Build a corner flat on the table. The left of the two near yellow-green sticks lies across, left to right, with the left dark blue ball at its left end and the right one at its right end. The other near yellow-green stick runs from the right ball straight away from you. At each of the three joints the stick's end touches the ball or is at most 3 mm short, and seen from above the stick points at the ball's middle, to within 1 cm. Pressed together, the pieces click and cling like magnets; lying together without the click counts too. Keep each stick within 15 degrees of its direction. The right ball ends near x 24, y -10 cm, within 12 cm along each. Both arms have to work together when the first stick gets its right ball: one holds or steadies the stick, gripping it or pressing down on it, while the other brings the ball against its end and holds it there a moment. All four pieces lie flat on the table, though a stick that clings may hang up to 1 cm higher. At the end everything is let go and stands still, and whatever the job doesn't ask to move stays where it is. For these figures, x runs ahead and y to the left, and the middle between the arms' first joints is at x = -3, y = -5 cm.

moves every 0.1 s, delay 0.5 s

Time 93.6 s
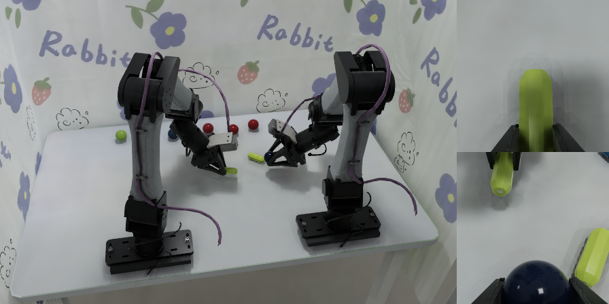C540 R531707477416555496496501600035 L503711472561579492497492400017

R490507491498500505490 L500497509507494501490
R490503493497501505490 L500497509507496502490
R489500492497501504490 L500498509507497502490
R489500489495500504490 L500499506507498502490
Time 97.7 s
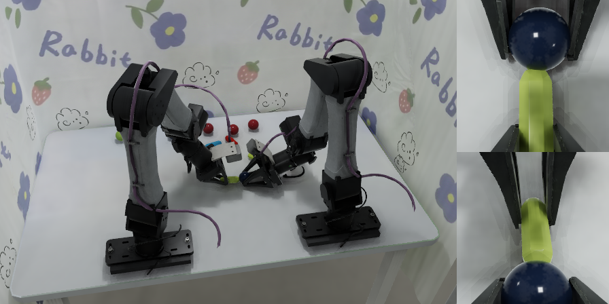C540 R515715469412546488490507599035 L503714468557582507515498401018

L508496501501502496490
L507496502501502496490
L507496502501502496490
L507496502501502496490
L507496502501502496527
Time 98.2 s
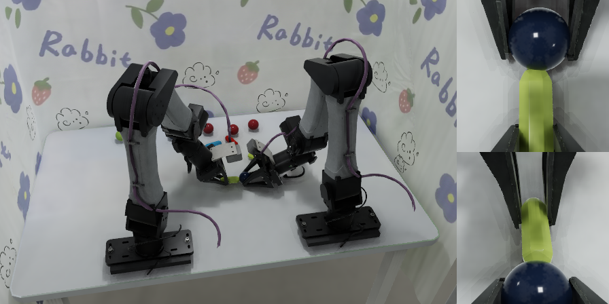C540 R515715469412545488490507599035 L504714468557582506515497401018

L507496502501502496527
R499500501 L504497502501501498519
R499500502 L493504502500498503500
R499500503 L489507502499497506500
R499500503 L489507501499497506500
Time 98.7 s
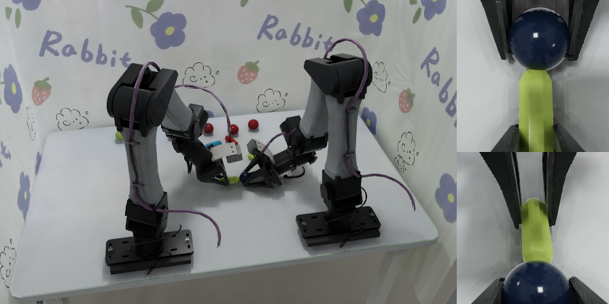C540 R515715468412545487490507599035 L506713468561579506512498401033

R500500503 L485496500499496506500
R500500503 L481485499499496506500
R500500503 L476473501499495505500
R500500503 L474464503500495503500
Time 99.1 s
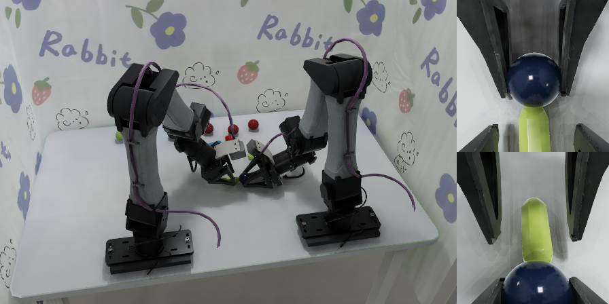C540 R515715468412545487489508599035 L509711468565576505510498400043

R500500503 L465474514499495503515
L457486521497495504515
L452495529496496503508
L452499531496497502500
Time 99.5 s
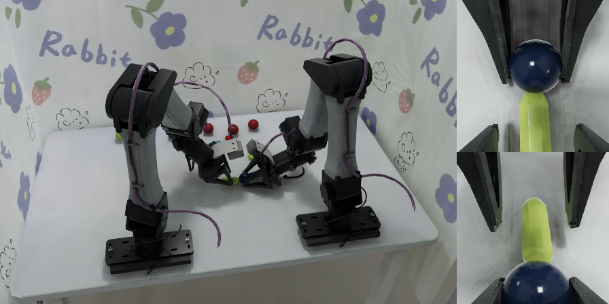C540 R515715468412545487489507599035 L505708469563578506513498401043

L453498531496498501500
L455496532497499500500
L456495533497499500500
L457496532496498499500
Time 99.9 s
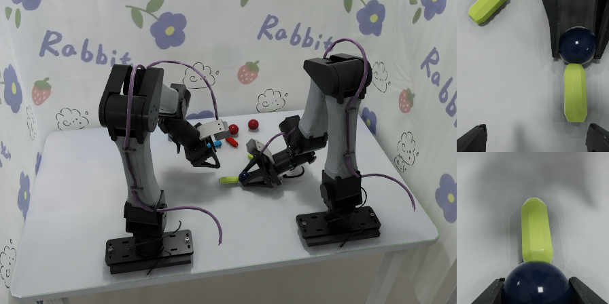C540 R515714469412545487489506599035 L490700481559579514522501403057

L457497531496498499500
L457497530495497498500
L459499531495497498500
L460500532495496498500
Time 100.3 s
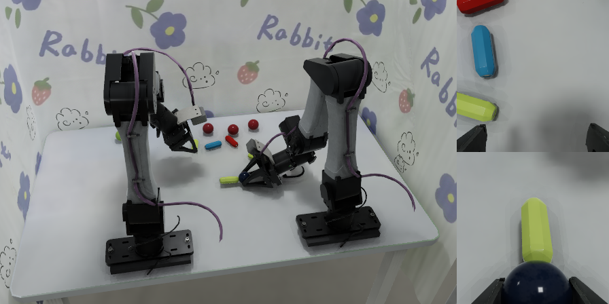C540 R515714469412545487489506599035 L476699495557580517527502404057

L481513521494498498500
L501524511494499497500
L511522497493500497500
L511515495495500498500
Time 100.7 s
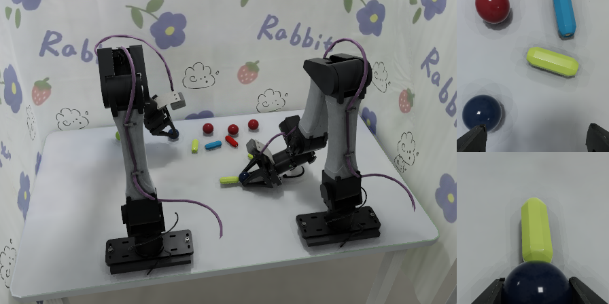C540 R515715469412545487489506599035 L460698511555581521532503405057

L508507495496499498500
L505505494496499498500
L504505493496499498500
L504505492496499498500
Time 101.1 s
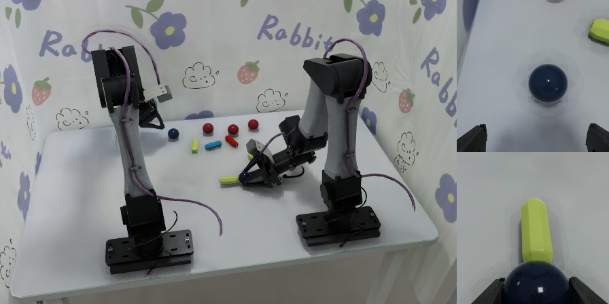C540 R515715469412545487489506599035 L454703519555581521534501406057

L504505492496499498500
L504504494497499498500
L503501497
L502499499
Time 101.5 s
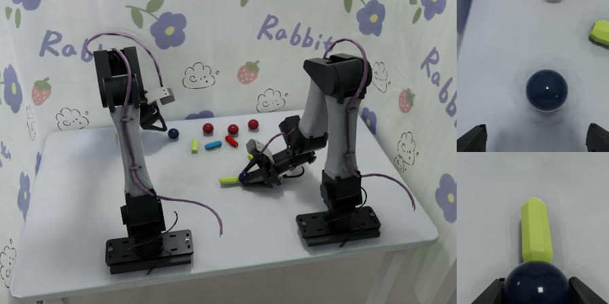C540 R515715469412545487489506599035 L455703519555581521534502406057

L502499499
hold
hold
hold
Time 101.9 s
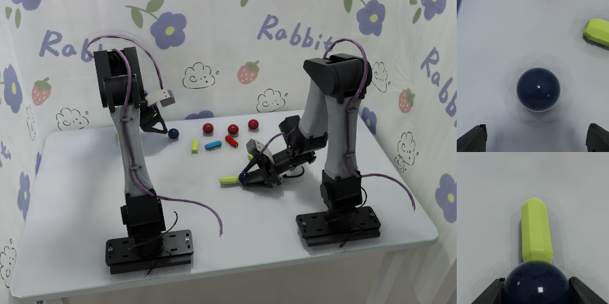C540 R515715469412545487489506599035 L456704518555581519535498406057

hold
hold
L504507502
L509514504
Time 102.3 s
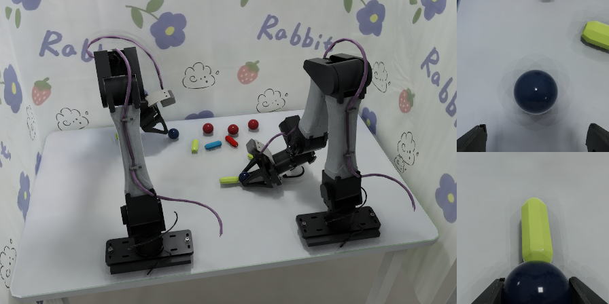C540 R515715469412545487489506599035 L456704517556581519535498406057

L508513504
L507514506
L505516507
L503515505
L504516504
L505515504
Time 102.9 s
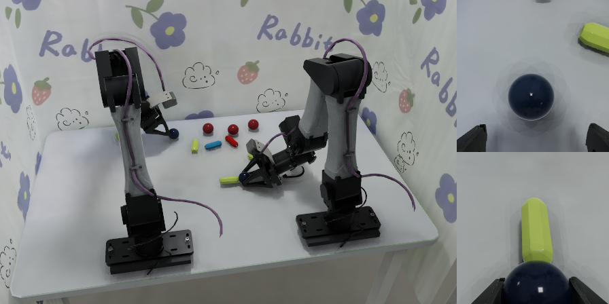C540 R515715469412545487489506599035 L459706517556581518534497406057

L504514505
L503512504
L502512504
L502512503
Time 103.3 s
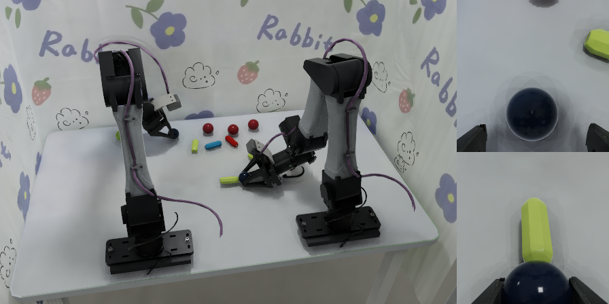C540 R515715469412545487489506599035 L460709518556581519534498406057

L503514503
L504514503
L502512502
L500509502
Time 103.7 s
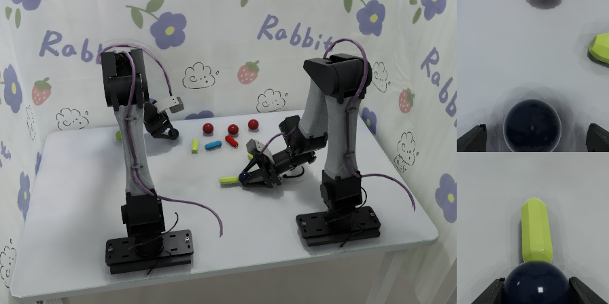C540 R515715469412545487489506599035 L462711519556580519534498406057

L498507502
L498507502
L498507501
L498507501
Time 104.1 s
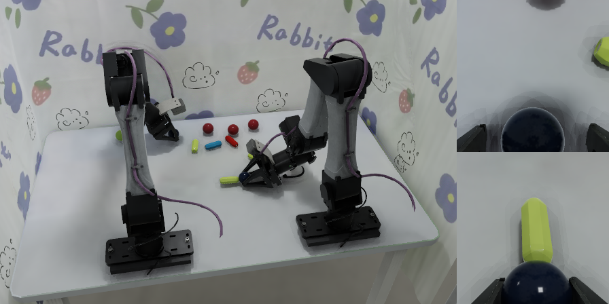C540 R515715469412545487489506599035 L464713519556580519534498406057

L498506501
L499503500
L498501501
hold
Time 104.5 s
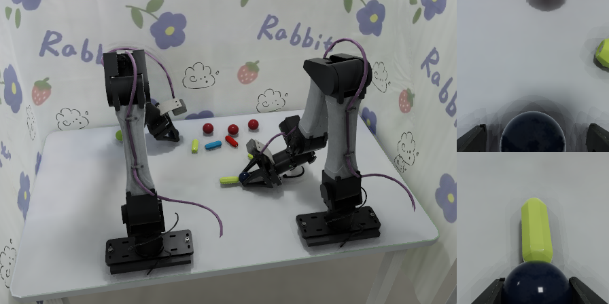C540 R515715469412545487489506599035 L464714520556580519534498406057

hold
L499500500500500501466
L499500500500500501466
L499500500500500501482
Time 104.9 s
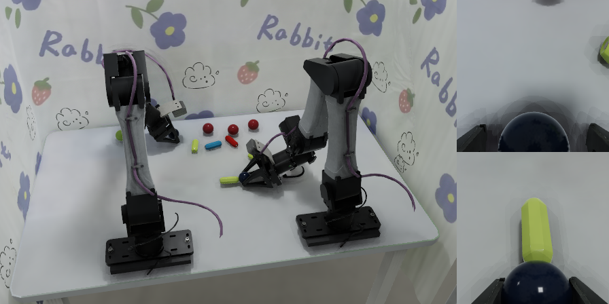C540 R515715469412545487489506599035 L464715520556580519535498406057

L499500500500500501490
L499500500500500501490
L499500500500500501490
L499487500500501501490
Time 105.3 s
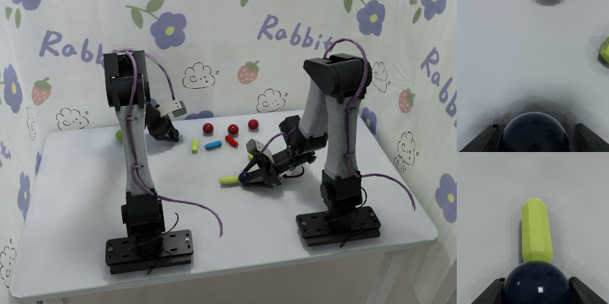C540 R515715469412545487489506599035 L464715520556580519535498406035

L499475500500502500490
L501465496500503500490
L504457492502504500490
L511463478502505499490
L516469467503506499490
L521479459503506499490
L523487458503506499490
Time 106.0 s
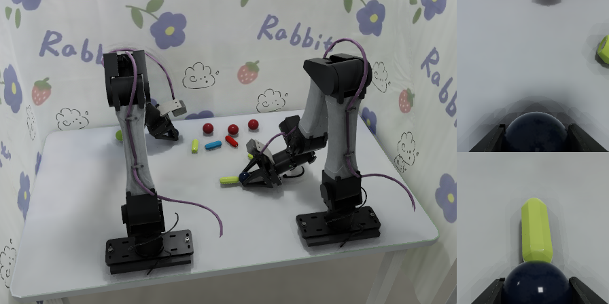C540 R515715469412545487489506599035 L463713519556581517534496406035

L523489462504506499490
L521488466506506499490
L515487479507504499490
L515488479507504499490
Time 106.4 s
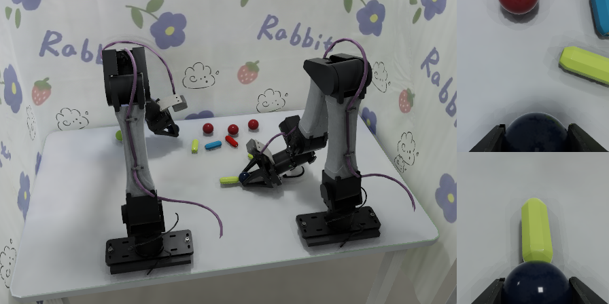C540 R515715469412546487489506599035 L466707510557581514531494405035

L516489476507504498490
L520490466506505498490
L516489476505504498490
L517489477506504497490
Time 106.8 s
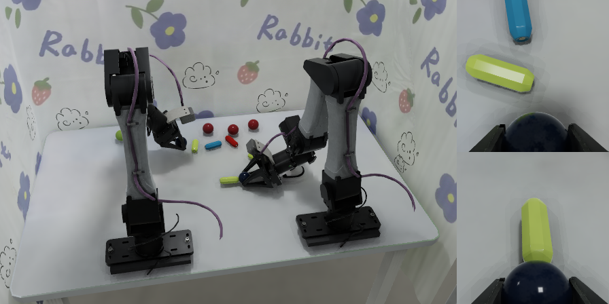C540 R515715469412546487489506599035 L473707496558581509527492404035

L518490476506504497490
L522492465504504497490
L518490475504503497490
L518494477504502497490
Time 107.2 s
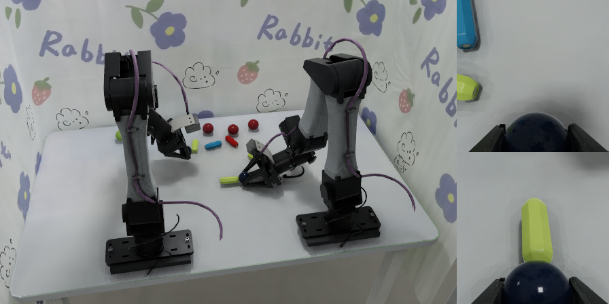C540 R515715469412546487489506599035 L477706485558581509523494403035

L519499477504502496490
L520502475503502496490
L518507484503502496490
L515509496504500497490
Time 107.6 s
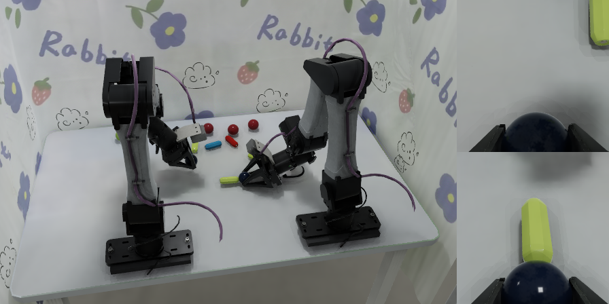C540 R515715469412546487489506599035 L482706475558581507519495402035

L514511501505500497490
L513510501504499497490
L509507502503499497490
L510503504503499497490
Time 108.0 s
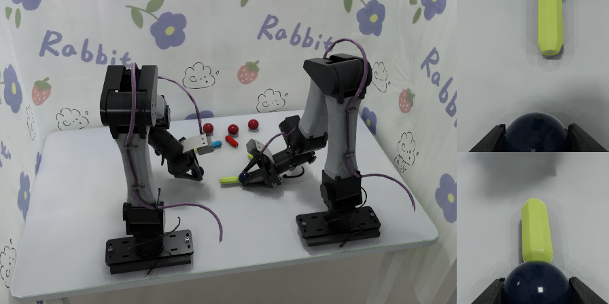C540 R515715469412546487489506599035 L486709467559581505516494401035

L511501505503500497490
L512500503502500498490
L512500502
L511500501
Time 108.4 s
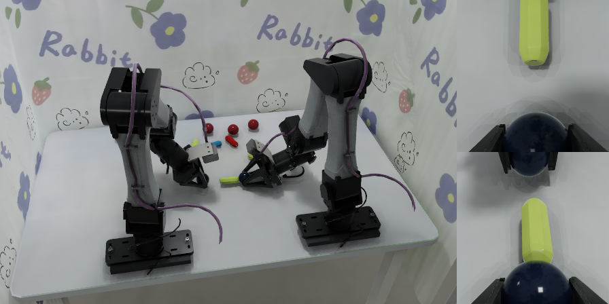C540 R515715469412546487489506599035 L489714465559580507516496401035

L510501501
L507501501
L504501501
L502500501
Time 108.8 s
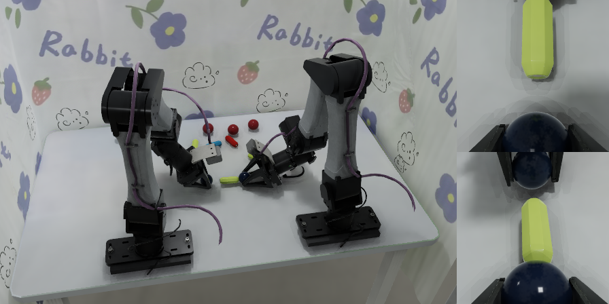C540 R515715469412546487489506599035 L493714467560580508516498401035

hold
hold
hold
L503499502
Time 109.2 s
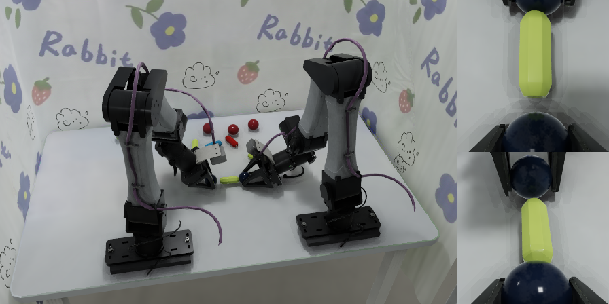C540 R515715469412546487489506599035 L494715467560579508516497401035

L505499504
L504498505
L505498506
L506497508
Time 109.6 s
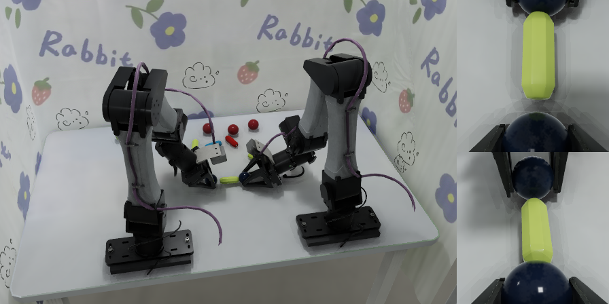C540 R515715469412546487489506599035 L494715467560579508517497401035

L508496510
L500500500500500500490
L500500500
hold
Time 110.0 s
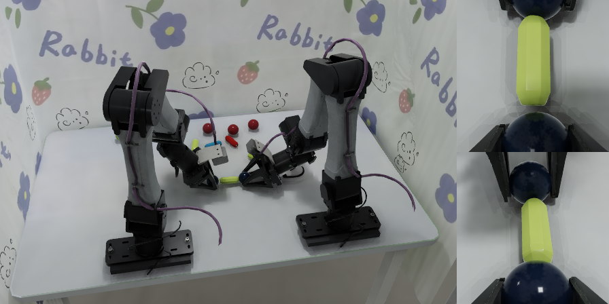C540 R515715469412546487489506599035 L496715466560579507517497401035

hold
R500500500500500500530
R500500500500500500530
R500500500500500500520
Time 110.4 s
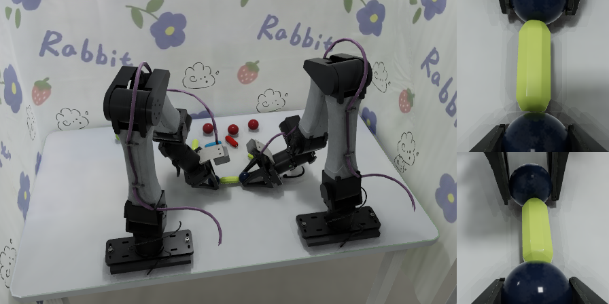C540 R515715469412546488489506599035 L496715467560580507517496402035

hold
hold
hold
R503493500501504494500 L500500499500500500530
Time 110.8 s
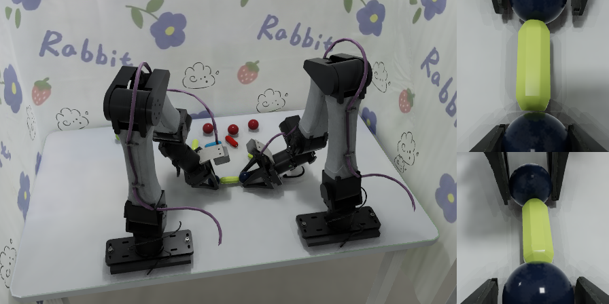C540 R515715469412546488489506599063 L496715467560580507517496402035

R506487501501507488500 L500500499499500500530
R509480501502511482500 L500500500500500500520
R513480499500513478500
R517487497496515474500 L498489501501488498500
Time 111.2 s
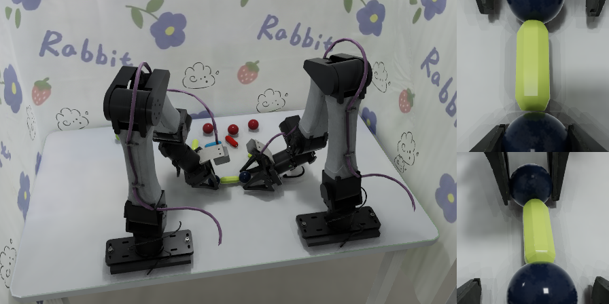C540 R515715469412546488490507599063 L496715467560580508517497401039

R519491498494517472500 L496480502502476495500
R518494505493517471500 L494471503503465494500
R517495512494518471500 L493466510505459493500
R516499518493518471500 L497471512505456493500
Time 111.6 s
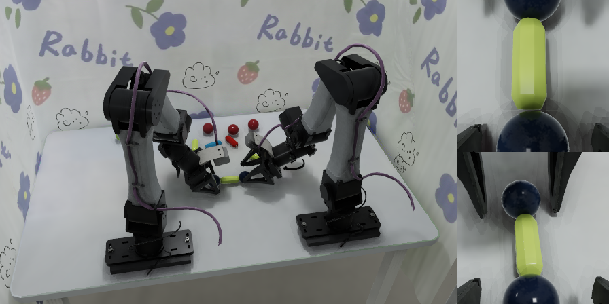C540 R516706470418557498497500600063 L496716466560580507517496402063

R516500521494518472500 L500477509504454493500
R515501523494518472473 L507487506504452493500
R515501523494517472473 L511492507506449493500
R515498524494517472485 L512494509508446493460
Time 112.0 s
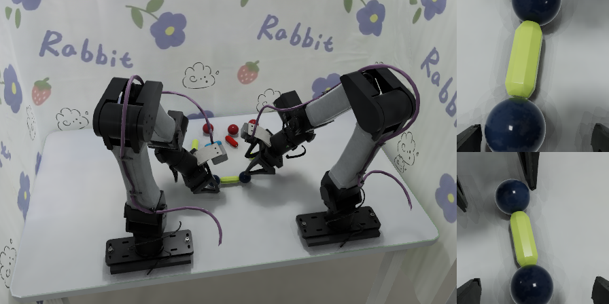C540 R517701472431572504508502600063 L495709464560576524540498408063

R515497524494517473500 L510492513511442493460
R516496523493516473500 L508487517515439492476
R516496521492516473500 L508483518519438491500
R516497518491515473500 L511477521522438490500
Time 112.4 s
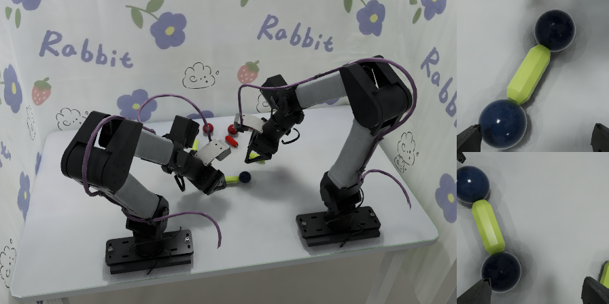C540 R519699479452587508523503597037 L500707459550574544567498426063

R517499515490515473500 L512475519524440490500
R517505509492512478500 L509484518521450491500
R517511505493510482500 L505494515518461495500
R516517499495506487500 L500503518515474497500
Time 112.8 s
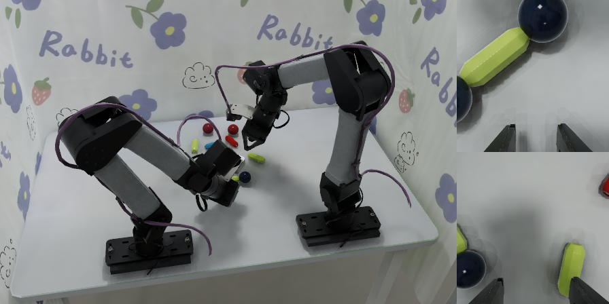C540 R519697490477597507538503592037 L508712455520574564593506463022

R512520500498504491500 L504508520512484499500
R508514501500503494500 L503501517510491498500
R507508501501502496500 L504493514510495498500
R506505500501501497500 L501492510507497498500
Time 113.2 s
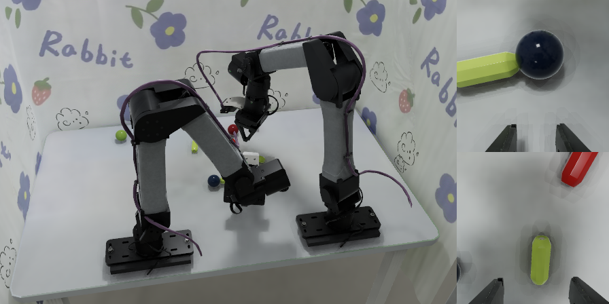C540 R521699495495600500548502588037 L517713458493566575600504506022

R506505499501501497500 L499492508506497499500
R507505499500501497500 L498492508506497500500
R507504499500501496500 L497492507506497501500
R505503500500501497500 L498493507506497501500
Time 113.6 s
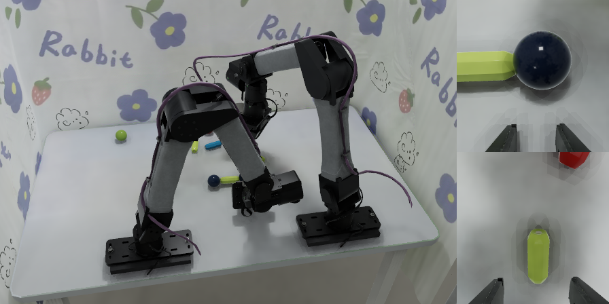C540 R522702495498600499550502587037 L518716460488562577599503514022

R504502499 L499494505505498500500
R503502499 L499495503503499500500
R502502498 L499497502
R501501499
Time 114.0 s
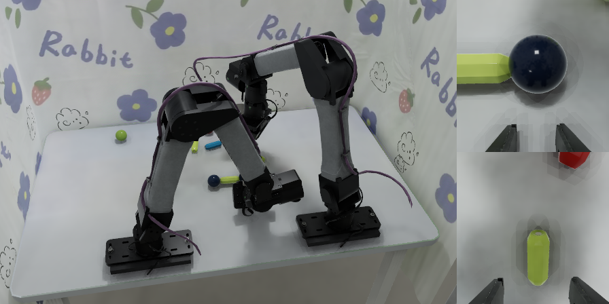C540 R522703495498600499550502587037 L518715461487561578599502515022

hold
hold
hold
hold
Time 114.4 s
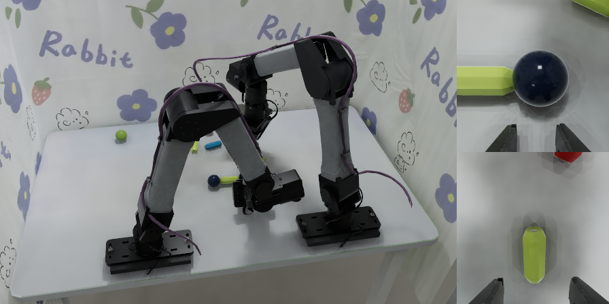C540 R523703495500600499550500586037 L518714463486558580599502516022

R501509498
R501518497500501500500
R501517498
R498516502
R495513506503501502500
R495509507503501502500
